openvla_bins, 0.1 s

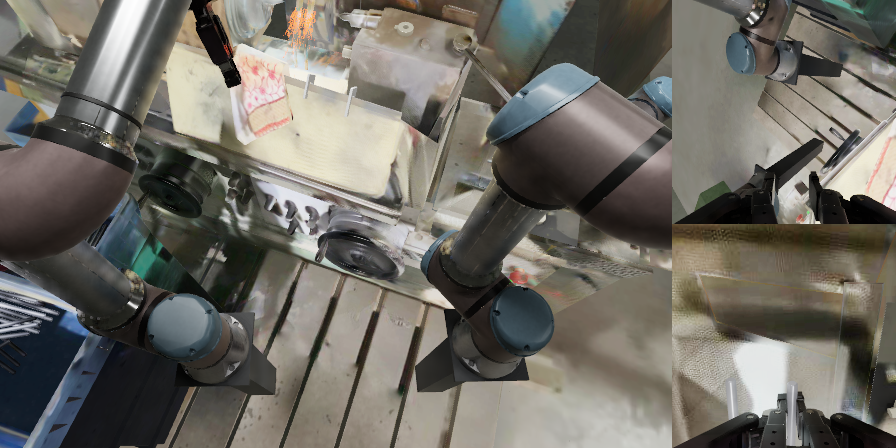R 526 -122 1026, -26 36 90, -33 84 -43, 10. L -175 -248 698, 32 82 47, -14 -45 88, 34. Camera 998, -1 -46 -89

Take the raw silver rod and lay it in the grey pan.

128 128 128 128 128 128 1 128 128 128 128 128 128 99
